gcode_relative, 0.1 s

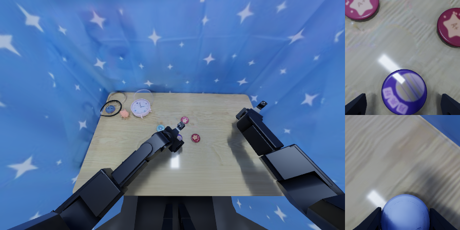R 520 -415 40, 37 -44 -81, -76 -65 0, 43. L 409 -1 37, 37 -44 -82, -76 -65 0, 69. Base. Camera 218 27 613, 50 -1 -87, -1 -100 1

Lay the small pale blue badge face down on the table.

T1 G91 G1 X0.0 Y-0.7 Z-5.9 A0.1 B0.2 C0.0 S0.0
T2 G91 G1 X1.7 Y-2.2 Z-4.5 A0.0 B0.0 C0.0 S70.0
